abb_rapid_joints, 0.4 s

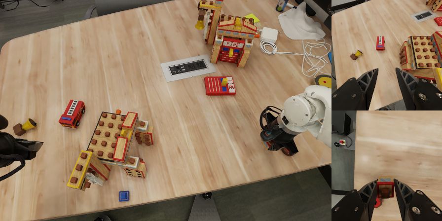R joints -2 -10 -23 -86 1 -2 64, 351 -469 59, 0 0 -100, 99 12 0, 31. L joints -38 -17 43 -113 -111 47 18, 457 255 223, 46 -21 -86, -41 -91 0, 42. Camera 171 -46 744, 50 -12 -86, -24 -97 0
T_ROB_R: MoveAbsJ [-1.7,-10.4,-22.8,-86.3,1.3,-1.9,63.6], vmax, fine, tool0;
T_ROB_R: g_MoveTo 31.0;
T_ROB_L: MoveAbsJ [-38.0,-16.7,43.2,-113.2,-111.0,47.4,17.6], vmax, fine, tool0;
T_ROB_L: g_MoveTo 41.5;

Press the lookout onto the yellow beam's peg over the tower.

T_ROB_R: MoveAbsJ [0.9,-11.1,-21.4,-96.7,-0.5,3.6,67.3], vmax, fine, tool0;
T_ROB_R: g_MoveTo 0.0;
T_ROB_L: g_MoveTo 42.1;
